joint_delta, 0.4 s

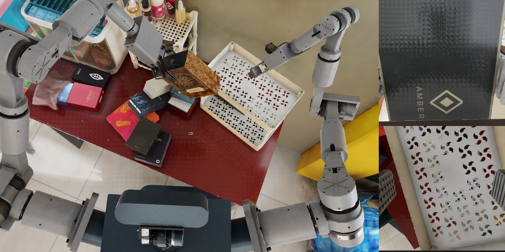R joints -40 74 111 -103 52 140 0, 489 -268 425, 16 29 -94, 58 -80 -15, 81. L joints -64 87 83 -80 133 70 -83, 445 18 487, -10 -53 -84, 99 -16 -1, 62. Camera -40 -48 1334, 33 1 -94, 4 -100 0

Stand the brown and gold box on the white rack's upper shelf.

R623588470496683396362500 L499501499498498499498459
